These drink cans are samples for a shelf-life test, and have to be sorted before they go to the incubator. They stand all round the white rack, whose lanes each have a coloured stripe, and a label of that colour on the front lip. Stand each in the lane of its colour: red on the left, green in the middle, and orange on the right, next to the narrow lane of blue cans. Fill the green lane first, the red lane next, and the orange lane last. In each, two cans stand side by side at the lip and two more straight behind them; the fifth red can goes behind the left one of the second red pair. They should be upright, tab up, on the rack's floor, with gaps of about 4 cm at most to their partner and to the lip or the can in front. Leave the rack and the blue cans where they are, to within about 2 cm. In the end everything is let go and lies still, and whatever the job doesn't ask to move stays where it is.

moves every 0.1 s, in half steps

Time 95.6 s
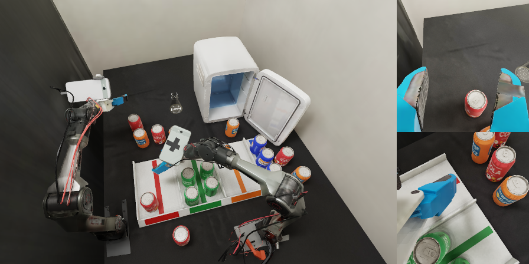C556 R459703347432569526535499594088 L407670410491557582600501510074

R517564535485500487500
R516564541486500488500
R514562527486498488500
R513562533486498488500
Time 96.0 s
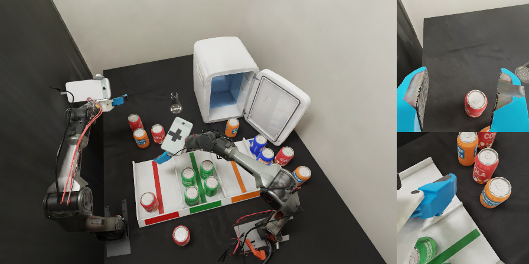C556 R459703358432568528538499593088 L407670410491557582600501510074

R512562539484498489500
R512564526484498489500
R512560531485498491500
R507556538488498491500
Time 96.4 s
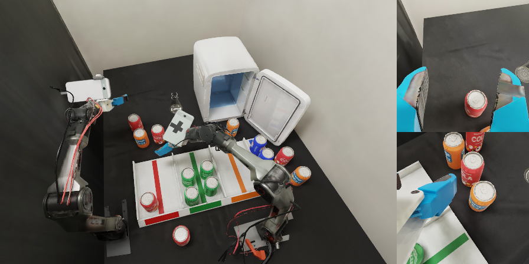C556 R460703369432567531540499592088 L407670410491557582600501510074

R505552536489498493500
R506552544491500495500
R506552544489500496500
R505554542489498496500
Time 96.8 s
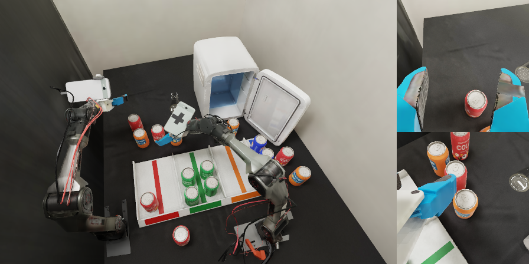C556 R459701381431563535543497590088 L407670410491557582600501510074

R505556519488496494500
R506560508487496493500
R504562502485496494500
R502562503485496494500
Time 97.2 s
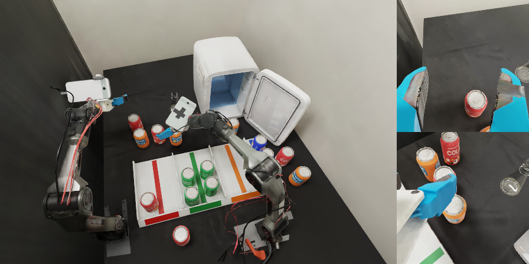C556 R460700388430561538545496589088 L407670410491557582600501510074

R504564502485496494500
R503564498487494493500
R502564493487494493500
R503562490487494493500
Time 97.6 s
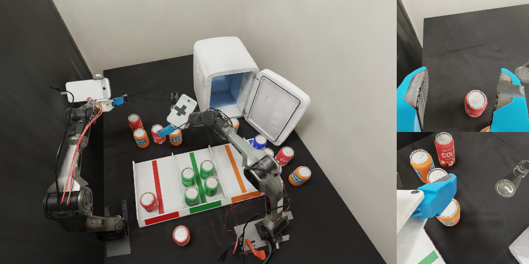C556 R460700392430560539546495589088 L407670410491557582600501510074

R503562490485496494500
R501560492485496494500
R500562490485496494500
R501562484485494491500
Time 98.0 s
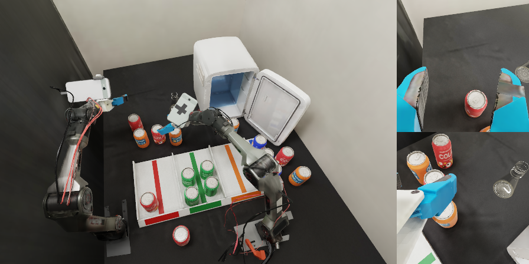C556 R460700394430559540546496588088 L407670410491557582600501510074

R501562479485494491500
R502562476484494492500
R503566475483494491500
R503566475483494491500
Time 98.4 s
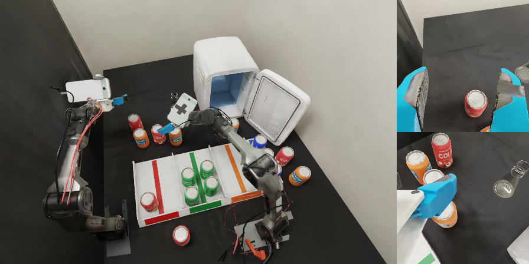C556 R460702394430560538546497589088 L407670410491557582600501510074

R502556476487494493500
R502536483491496495500
R500516490
R501508494
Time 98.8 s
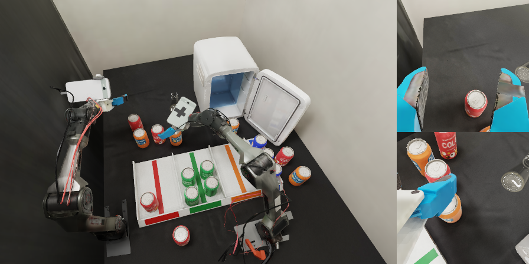C556 R460707392431564534544500590088 L407670410491557582600501510074

hold
hold
hold
R485512509
R471524518502502503500
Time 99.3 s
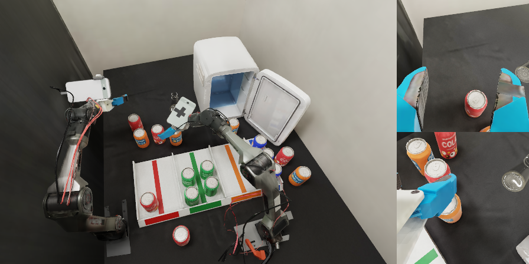C556 R460709392431564534544500590088 L407670410491557582600501510074

R460536523
R454540523
R449540522
R449536522
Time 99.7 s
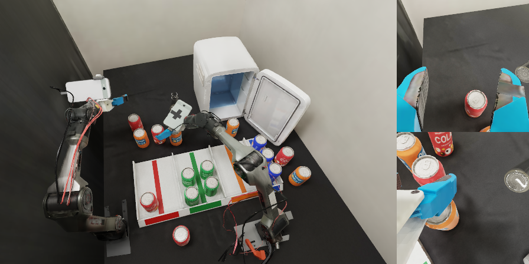C556 R454718396432565534545501589088 L407670410491557582600501510074

R455530520504500502500
R459526516
R467518513
R474512512504500499500
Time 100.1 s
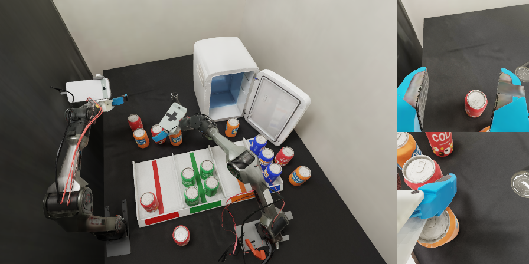C556 R449724398431564534545501589088 L407670410491557582600501510074

R480504510506498498500
R485500509506498498500
R488500501504498499460
R490498497503498500460
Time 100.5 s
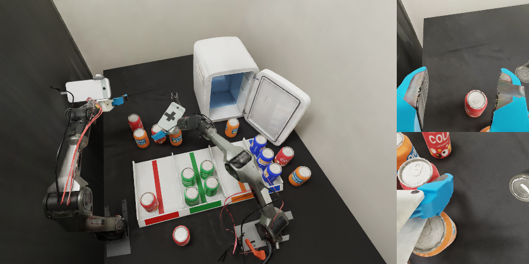C556 R447725400432564535545499589072 L407670410491557582600501510074

R494498495503498500467
R495498496503500500472
R490462497505500504472
R486428498506500508472
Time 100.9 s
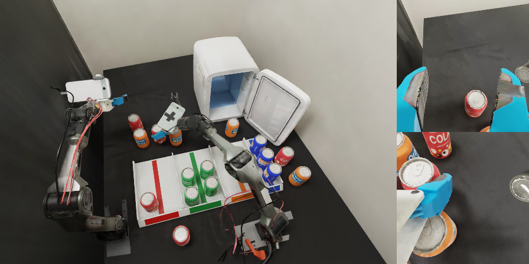C556 R447725400432564535545499589069 L407670410491557582600501510074

R488426491506498508490
R491426485506496508490
R489424486507498509490
R489422486507498509490
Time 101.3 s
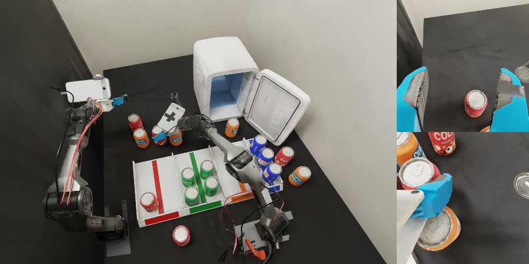C556 R448725397432566532543501590069 L407670410491557582600501510074

R486420488509498511490
R484416489509498511490
R484416489510498513490
R485418491510498513490
